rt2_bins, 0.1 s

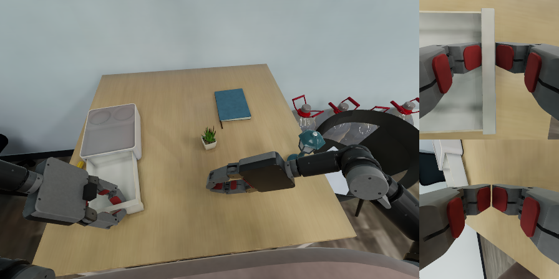R 370 -38 73, 20 79 -58, -15 -56 -82, 6. L 334 249 43, 6 -42 -91, -99 -15 1, 9. Base. Head -7 52. Camera 77 -9 697, 61 -7 -79, -12 -99 0

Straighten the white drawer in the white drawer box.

0 128 128 128 128 128 128 242 131 129 128 128 128 128 235 128 128 128 128 128
